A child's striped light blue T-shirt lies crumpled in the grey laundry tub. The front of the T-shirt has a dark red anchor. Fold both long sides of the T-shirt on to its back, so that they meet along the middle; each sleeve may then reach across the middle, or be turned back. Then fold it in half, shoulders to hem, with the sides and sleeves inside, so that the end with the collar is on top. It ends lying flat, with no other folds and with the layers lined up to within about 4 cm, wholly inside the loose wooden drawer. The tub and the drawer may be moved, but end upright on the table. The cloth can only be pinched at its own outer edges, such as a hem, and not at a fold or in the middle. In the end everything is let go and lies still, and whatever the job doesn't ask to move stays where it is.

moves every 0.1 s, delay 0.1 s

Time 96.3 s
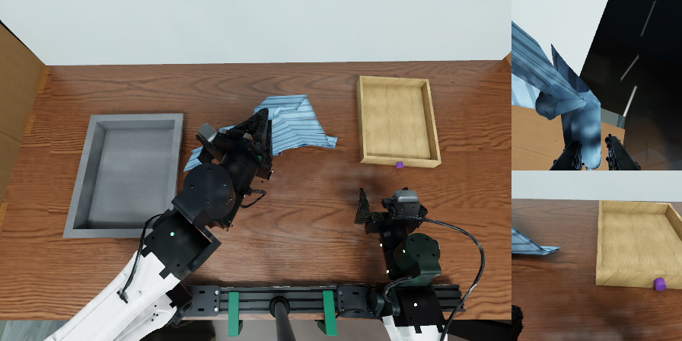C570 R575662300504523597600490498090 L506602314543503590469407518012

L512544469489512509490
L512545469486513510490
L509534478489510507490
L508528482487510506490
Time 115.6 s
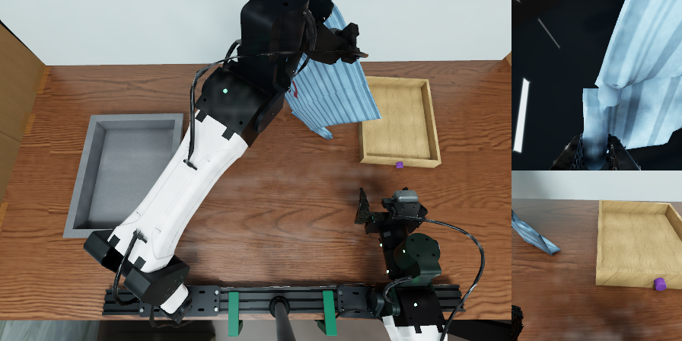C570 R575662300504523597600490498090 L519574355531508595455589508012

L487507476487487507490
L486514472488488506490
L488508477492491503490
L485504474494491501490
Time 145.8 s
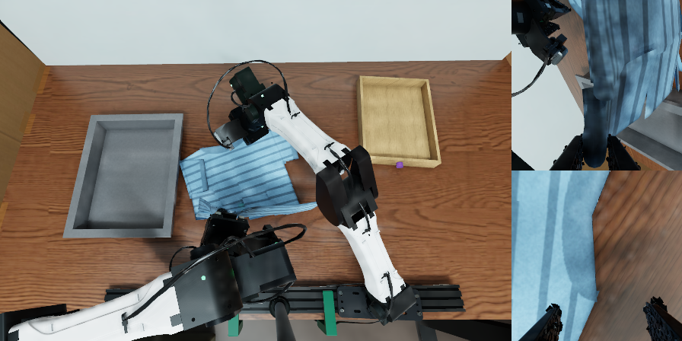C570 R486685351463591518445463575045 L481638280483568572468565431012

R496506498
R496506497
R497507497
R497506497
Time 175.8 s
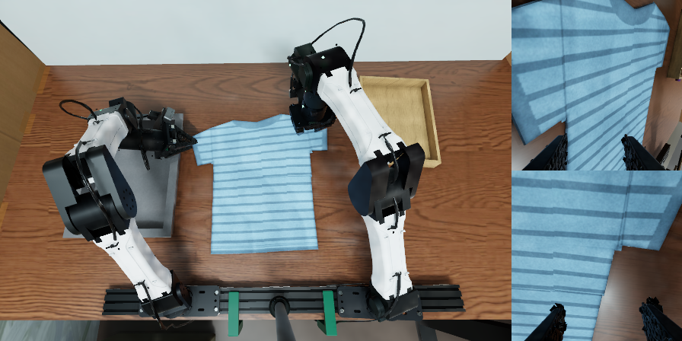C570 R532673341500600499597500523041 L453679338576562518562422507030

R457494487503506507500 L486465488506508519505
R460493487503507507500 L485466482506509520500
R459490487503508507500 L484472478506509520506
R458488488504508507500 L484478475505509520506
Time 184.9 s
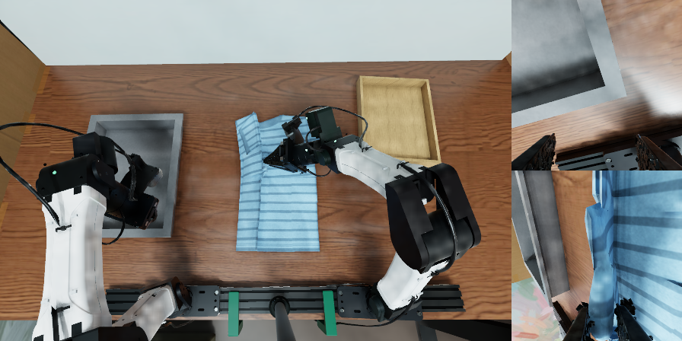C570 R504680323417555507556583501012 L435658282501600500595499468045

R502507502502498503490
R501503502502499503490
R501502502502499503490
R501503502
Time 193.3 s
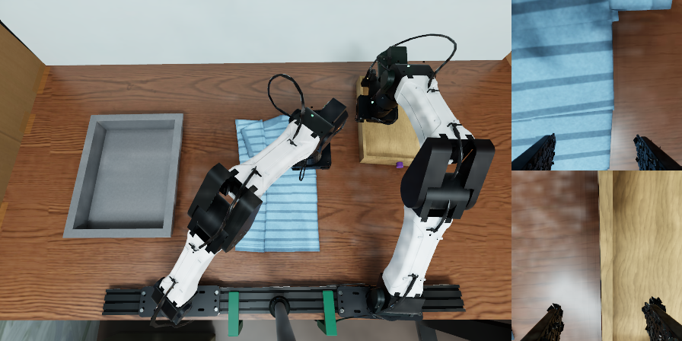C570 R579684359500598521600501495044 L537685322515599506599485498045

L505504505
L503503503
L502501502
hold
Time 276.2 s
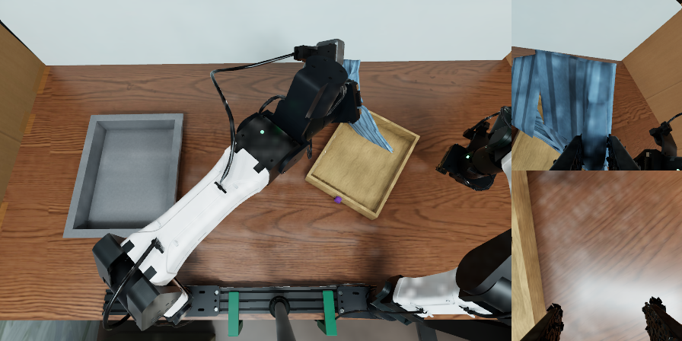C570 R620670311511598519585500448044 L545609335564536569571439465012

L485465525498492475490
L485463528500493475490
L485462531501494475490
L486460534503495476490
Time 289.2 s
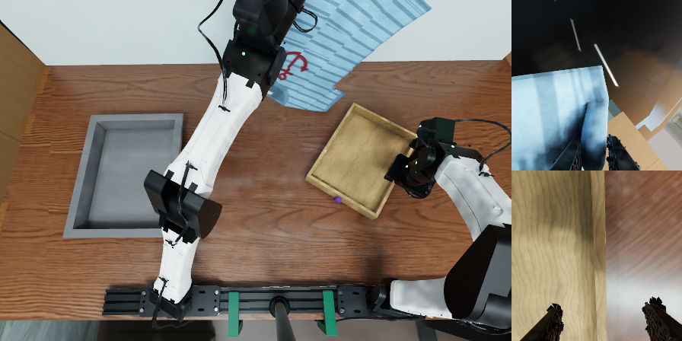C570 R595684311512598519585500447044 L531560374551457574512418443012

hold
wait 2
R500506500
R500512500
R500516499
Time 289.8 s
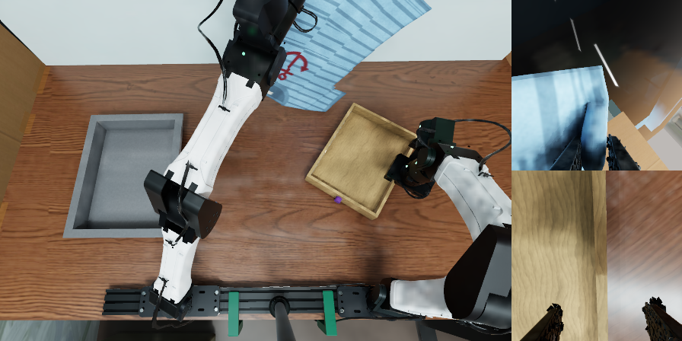C570 R595684311512597520585501447044 L531560374551457574512418443012

R499517498
R499518497497500501500
R499516496496500501500
R499516496495500502500
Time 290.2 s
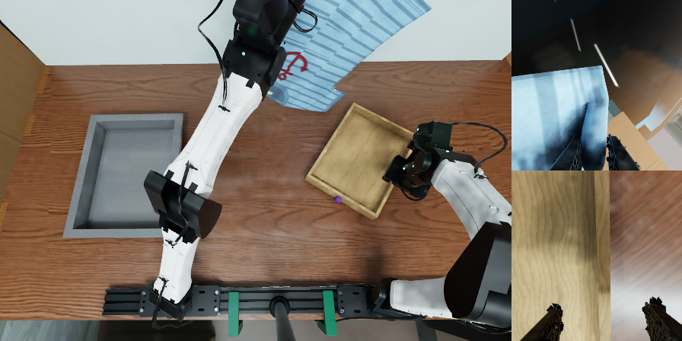C570 R595687312512597522585501447044 L531560374551457574512418443012

R499516497496500501500
R499517497497500501500
R499518496496500501500
R499516496496500501500
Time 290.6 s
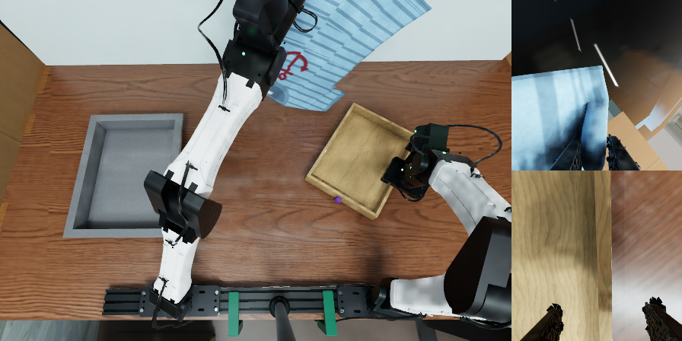C570 R595689312512597522585501447044 L531560374551457574512418443012

R499513496496500501500
R499510496497500501500
R499509497497500501460
R499509497497500501460
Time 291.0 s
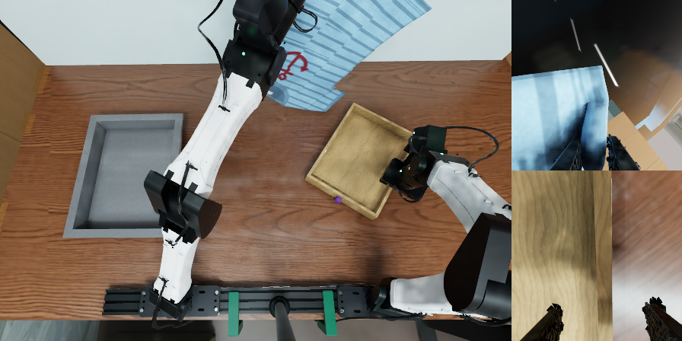C570 R595691312512597521585501447032 L531560374551457574512418443012

R499508497497500501480
R499508497497499502493
R499508497497499502493
R499508498497499501493
R499508498497499501493
R499508497497499501493
R499508497497499501493
R499508497497499501493
R499508497497499501493
R499508498497499501493
R499508497497499502493
R499508498497499501493
R500496498497499501493
R501483498497499501493
R516480502
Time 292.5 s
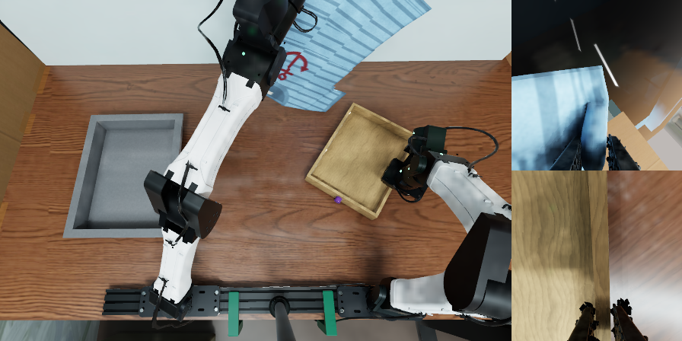C570 R595690311512597520584500446008 L531560374551457574512418443012

R530481507
R534484510
R540487513
R543489515503499501493
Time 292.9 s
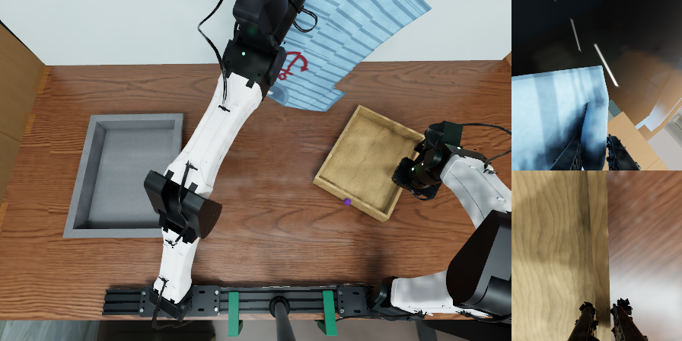C570 R602688310512598516585498447008 L531560374551457574512418443012

R542489515503500501493
R543490515504500500493
R544490515504499500493
R543490514504499500493
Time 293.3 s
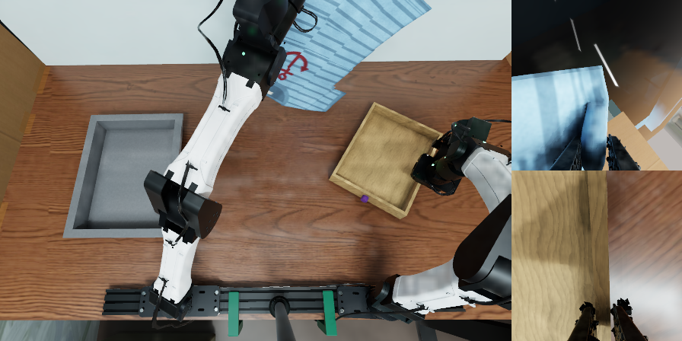C570 R614688312512598515585498447008 L531560374551457574512418443012

R543494513504500500493 L498503496493496504490
R542498513504500501493 L496505492487493507490
R531505511503500501493 L491503483485490509490
R520511508 L488498474487489508490
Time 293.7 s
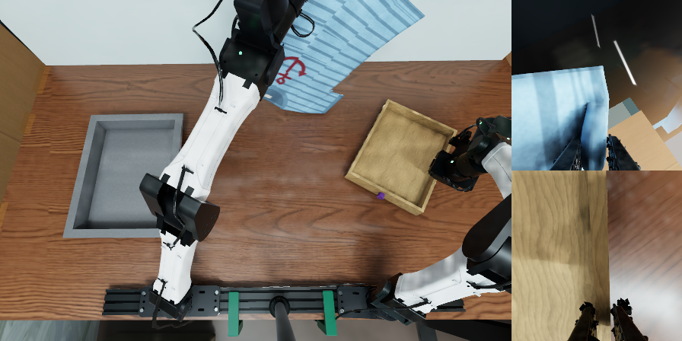C570 R625689315510598517586500448008 L530565375551470581520413455012

R512507505 L488500469486489509490
R509504502 L487507471484488510490
R509503501 L485515471484487510490
R508503501 L483516470485487510490
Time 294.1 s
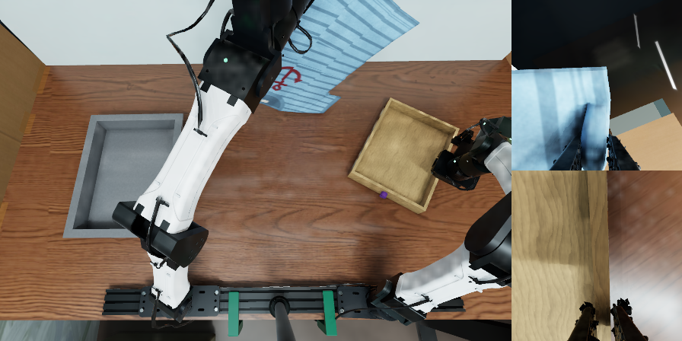C570 R627691316510598518586500449008 L526566365544493589534409476012

R509503501 L481517467485488509490
R509503501 L479516466486489509490
R509503501 L484511476491491505490
R509503501 L485514477491491505490
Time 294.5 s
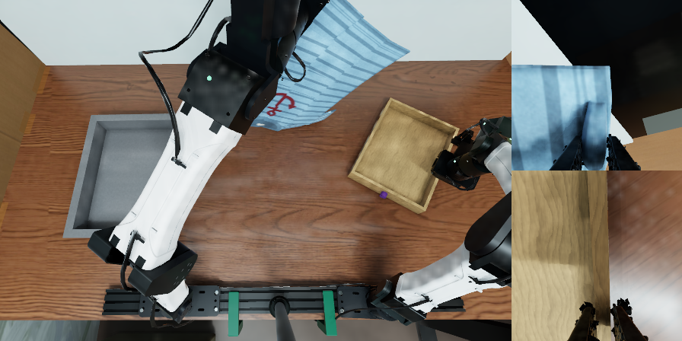C570 R627691316510598518586500449008 L520570353534513593546411496012

R508503501 L485522474488491506490
R509503501 L489522479489493505490
R509503501 L488519477490493504490
R508503501 L485523474488492504490
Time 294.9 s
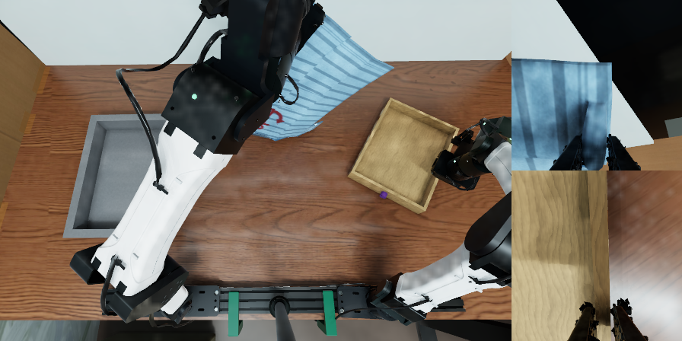C570 R627691316510598518586500449008 L516574345527526593552415509012

R509503501 L488522477489493504490
R508503501 L487521476489492503490
R508503501 L485525474487491505490
R509503501 L488522477488491504490
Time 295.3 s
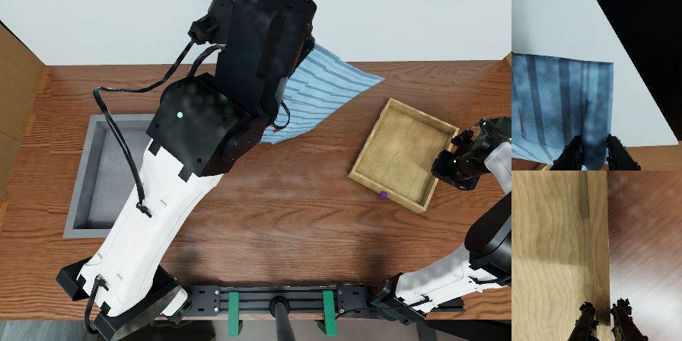C570 R627691316510598518586500449008 L511581335519540589556421524012

R508503501 L488518477491492502490
R508503501 L486516475493492500490
R508503501 L485518475493493501490
R509503501 L484523473491492502490
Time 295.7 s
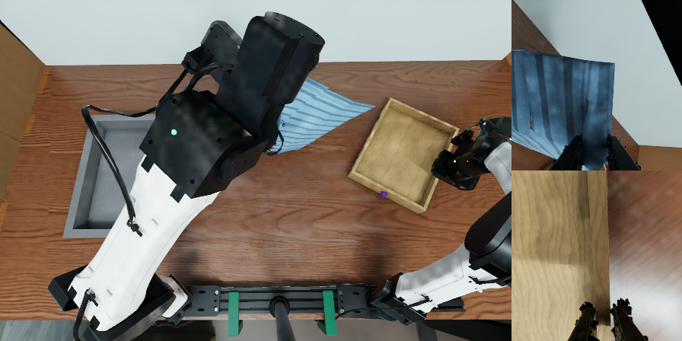C570 R627691316510598518586500449008 L507587326512552585558427536012

R509503501 L484528473489492504490
R508503501 L488529477489493504490
R508503501 L488530478491494502490
R509503501 L487533476492494502490
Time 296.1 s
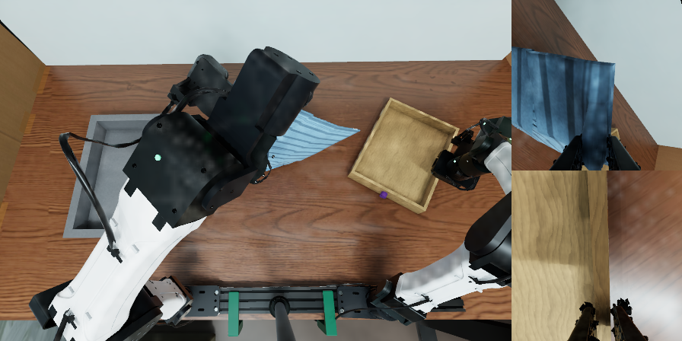C570 R627691316510598518586500449008 L501594317506561579558433547012

R509503501 L485534474492495502490
R508503501 L485534474495496500490
R508503501 L486537475496497499490
R509503501 L487538476497498499490
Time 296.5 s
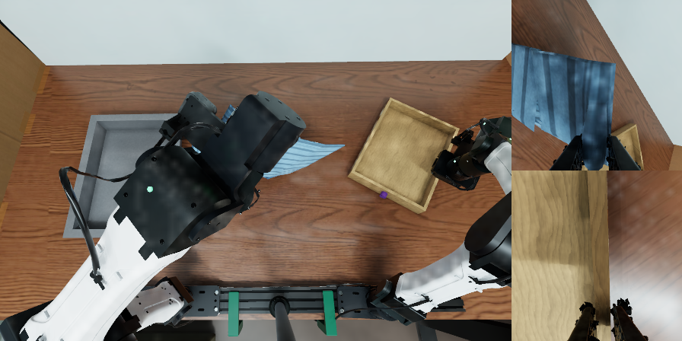C570 R627691316510598518586500449008 L496603307504566575556437553012

R509503501 L491530483498498500490
R509503501 L492531483498498500490
R508503501 L492535481498499499490
R509503501 L488540477497499499490
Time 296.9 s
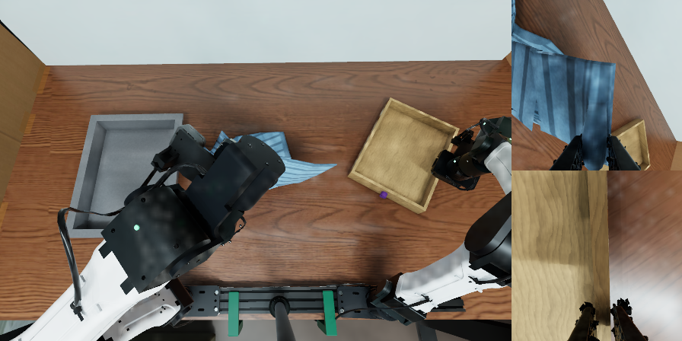C570 R627691316510598518586500449008 L492611300506567574554436554012

R509503501 L491531483498498500490
R508503501 L492531483497498500490
R508503501 L492536482497498500490
R509503501 L489540479497498500490
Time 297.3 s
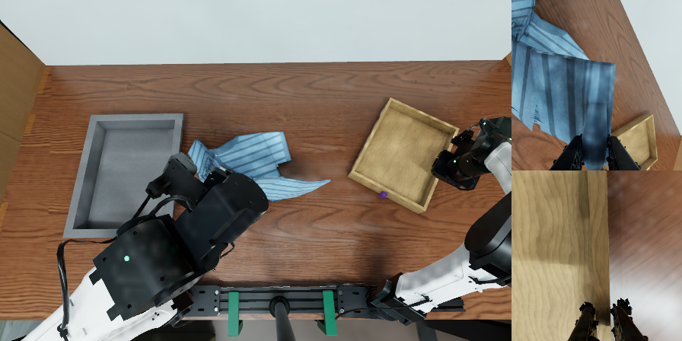C570 R627691316510598518586500449008 L488620292509568572553435555012

R509503501 L491531484
R509503501 L492527487499498500490
R508503501 L493526490
R509503501 L493526490498498501490
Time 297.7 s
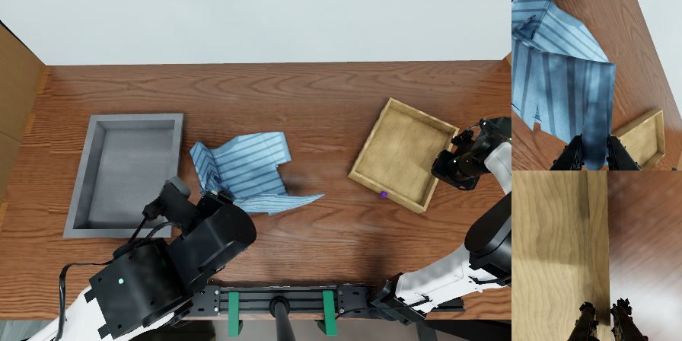C570 R627691316510598518586500449008 L485628286511569571551434556012

R508503501 L494522492
R508503501 L496520494499498502490
R508503501 L497519495499498502490
R509503501 L497518496499498503490
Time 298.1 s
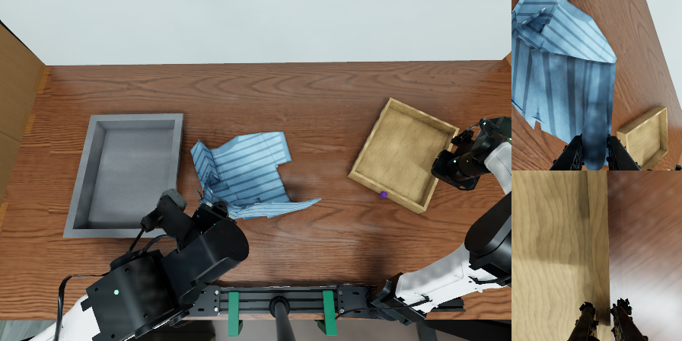C570 R627691316510598518586500449008 L483632282513570571550434556012

R509503501 L497517497499498503490
R508503501 L496516497499498503490
R509503501 L496516497499498503490
R509503501 L497515498499498504490
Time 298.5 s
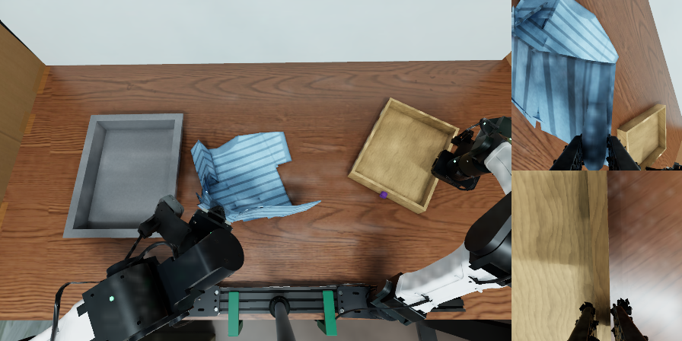C570 R627691316510598518586500449008 L482634280515569571548432556012

R509503501 L498514499499498505490
R509503501 L498512500499498505490
R508503501 L497512501499498505490
R508503501 L497512501499499505490
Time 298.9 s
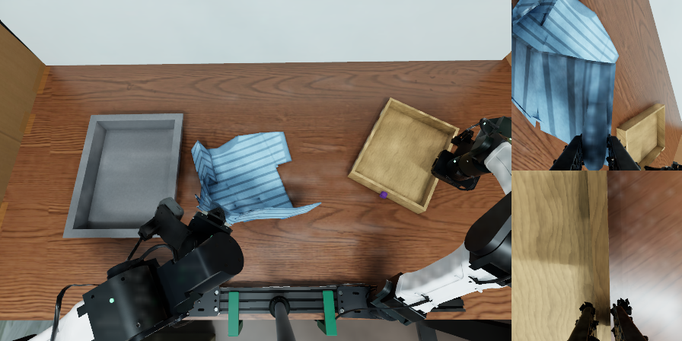C570 R627691316510598518586500449008 L482634280515569571547432556012

R508503501 L497513501499499506490
R509503501 L498509501499499504490
R508503501 L499506501500499503490
R509503501 L500504500
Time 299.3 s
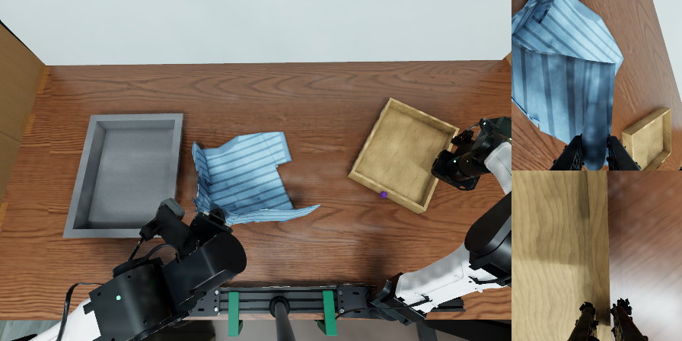C570 R627691316510598518586500449008 L482636280512570571548434557012

R509503501 L500502500
R508503501
R508503501
R509503501
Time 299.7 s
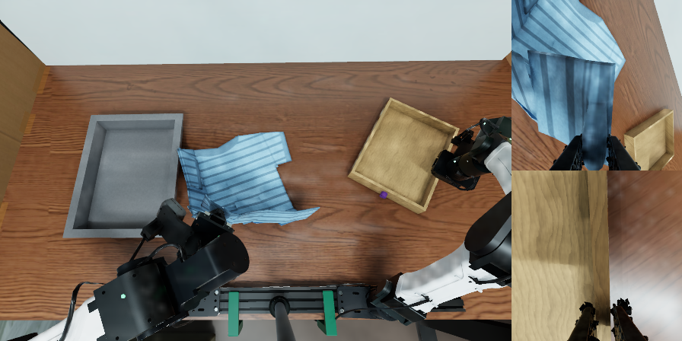C570 R627691316510598518586500449008 L482637280511570571549434557012

R509503501
R508503501
R508503501
R509503501
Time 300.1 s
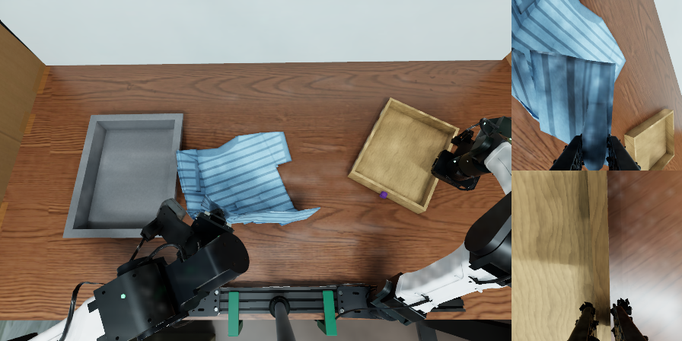C570 R627691316510598518586500449008 L481637280511570571549434557012

R509503501
R508503501
R508503501
R509503501
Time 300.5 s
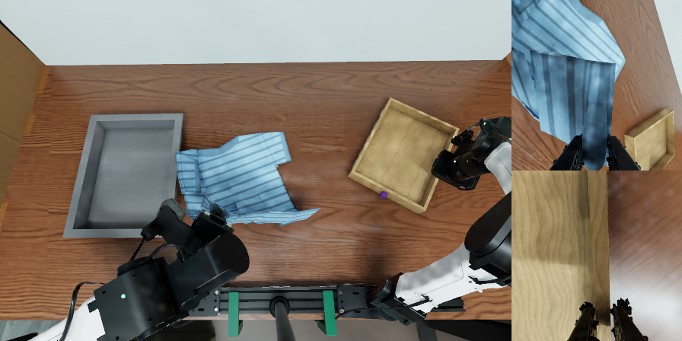C570 R627691316510598518586500449008 L481637280511570571549434557012

R509503501
R508503501
R508503501501502500533
R509503501501502500533
R508503500500502501521
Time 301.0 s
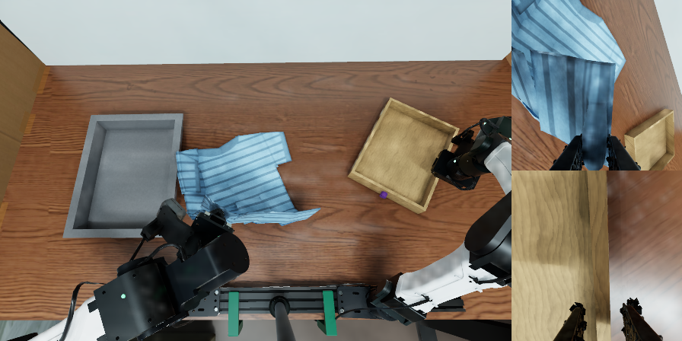C570 R628691317511598519586500449029 L481637280511570571549434557012

R506501500
R504497502
R503495503
R501476502502492499500
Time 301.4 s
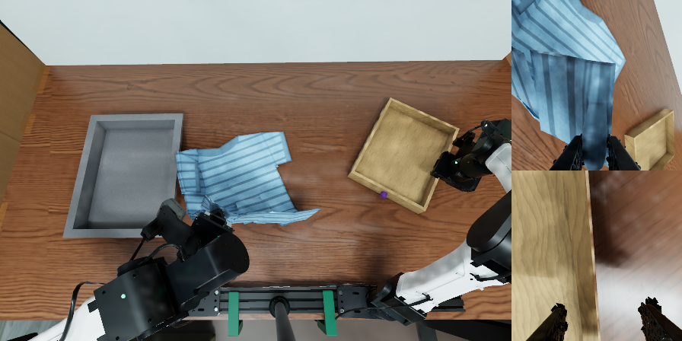C570 R629693316510598518585500448039 L481637280511570571549434557012

R498458499502483498500
R485451506505476497500
R472448515508472495500
R460462518508473496500
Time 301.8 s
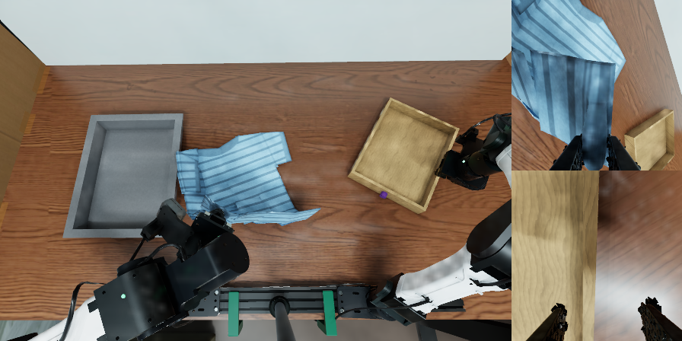C570 R628684314508598517591500459039 L481637280511570571549434557012

R451477520506473498500
R454489514504477499500
R453496509503479500500
R451498508503479500500
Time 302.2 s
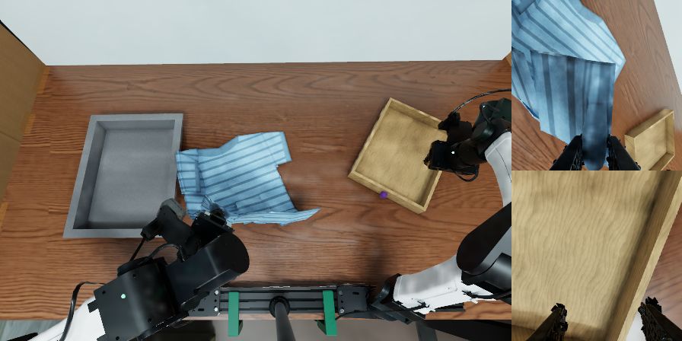C570 R616677321506597524598498482039 L481637280511570571549434557012

R454497508503480500500
R453496508503480500500
R452497508503480499500
R455497507503481499500
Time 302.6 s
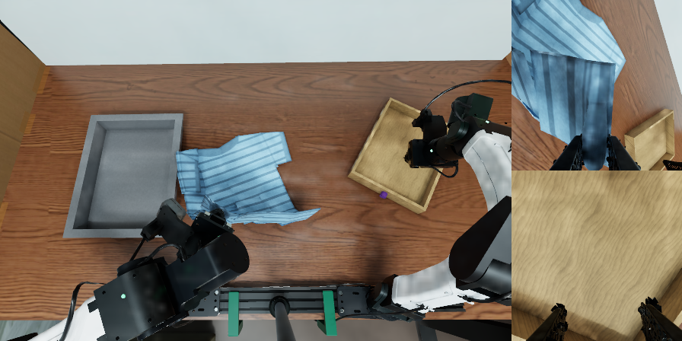C570 R604677325503596526600497502039 L481637280511570571549434557012

R454497506503480500500
R454497506503480500500
R455497505502481500500
R454497505502480500500
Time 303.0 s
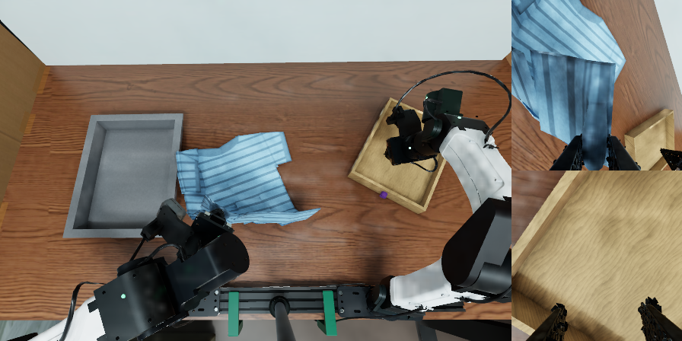C570 R591677329499596528598495521039 L481637280511570571549434557012

R453497507503479499500
R456497507503481500500
R455497509503480500496
R455497510503480500500
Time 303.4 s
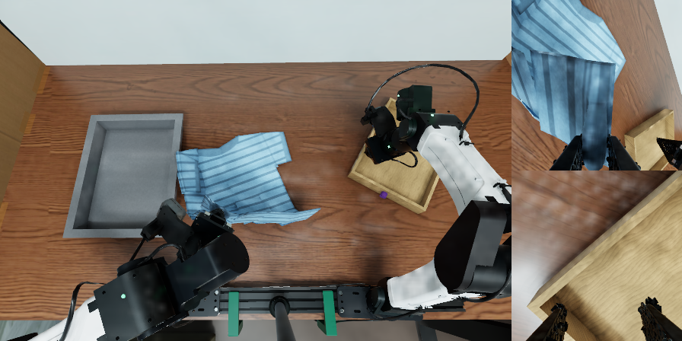C570 R578677331495596529592493539039 L481637280511570571549434557012

R457497512503481500500
R456499513502480500500
R454499513502479500500
R456499511502480500500
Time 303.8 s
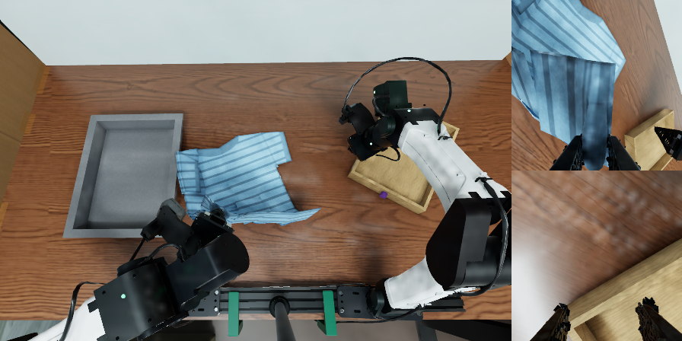C570 R566676335491595530583491555036 L481637280511570571549434557012

R454500510502480500500
R453499510502479500500
R456500509501480500500
R455500508501479500500
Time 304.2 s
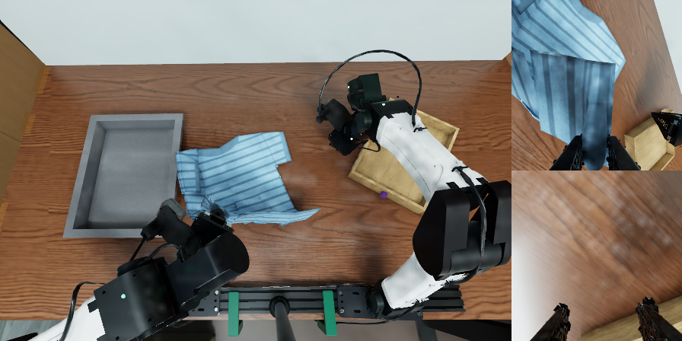C570 R553676339486595530570488570036 L481637280511570571549434557012

R454500508501479500500
R456501507501480500500
R454501506500479500500
R453501506500479499500
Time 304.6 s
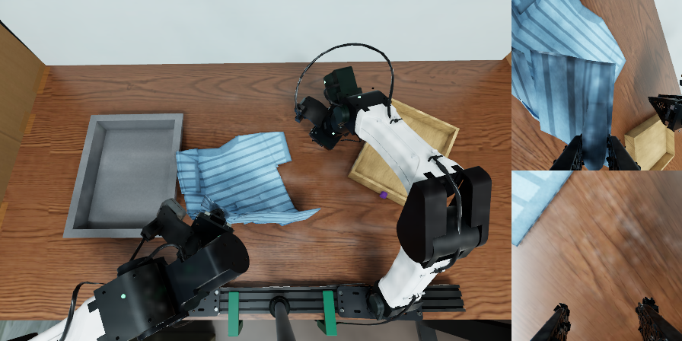C570 R541676343482594528556486582036 L481637280511570571549434557012

R455501506501480500500
R454501506501479500500
R453501506500478500500
R455501506501480500500
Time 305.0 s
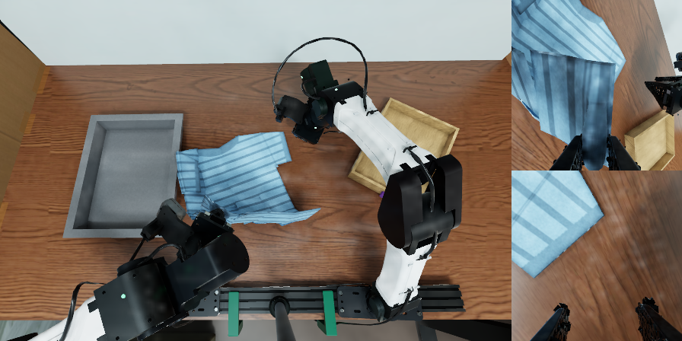C570 R528676347479594526539484591036 L481637280511570571549434557012

R453502505501479500500
R452502504500478500500
R455503504500479500500
R454509504501478500500
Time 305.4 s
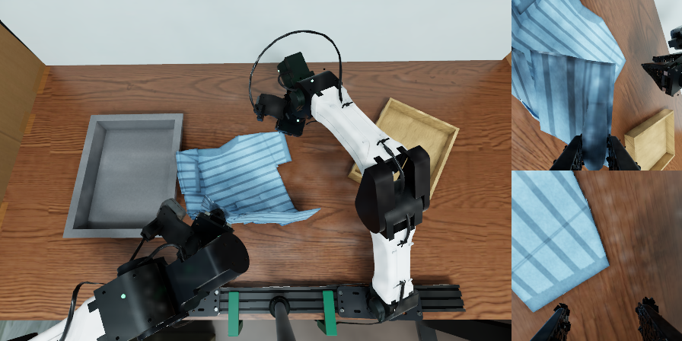C570 R516676352476594523521482596036 L481637280511570571549434557012

R456514503501479500500
R459516502500480500500
R470513497499485500500
R475513496499486500500
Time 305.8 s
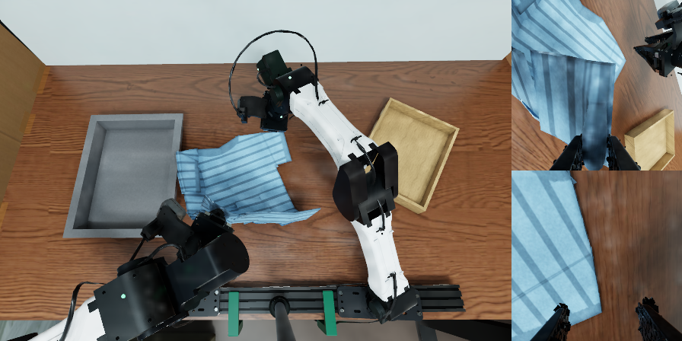C570 R505680355474594520503480598036 L481637280511570571549434557012

R478512496499487500500
R478514496500488501500
R479516494499489501500
R480513494499490501500
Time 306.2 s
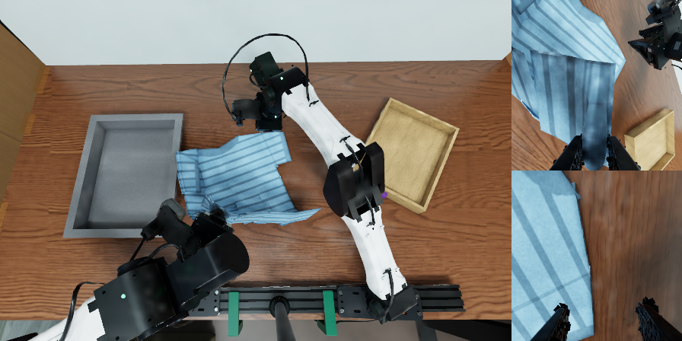C570 R501683356473595518494480598036 L481637280511570571549434557012

R481511495499491501500
R482510493498492501500
R483510492498492501500
R482511492498492501500
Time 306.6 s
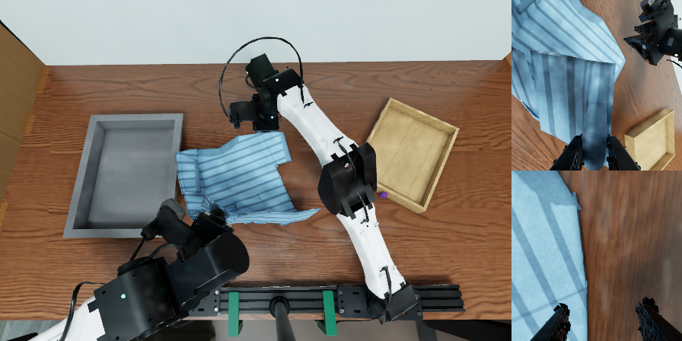C570 R499685357472595517488479597036 L481637280511570571549434557012

R484509492498493501500
R486508491498494501500
R488505490498495501500
R489504491498496501500
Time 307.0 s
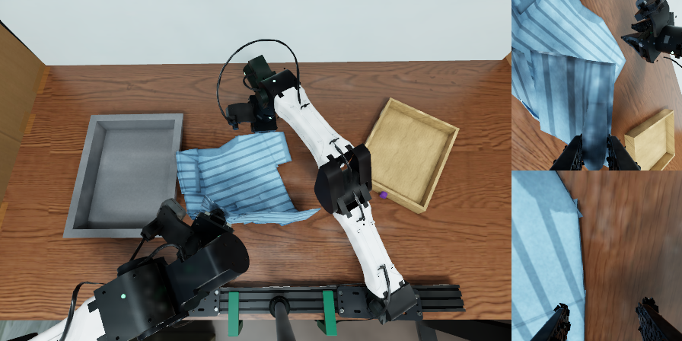C570 R497687358472595516485479597036 L481637280511570571549434557012

R489504491498496501500
R489504490498496501500
R490504492498497501500
R494504494
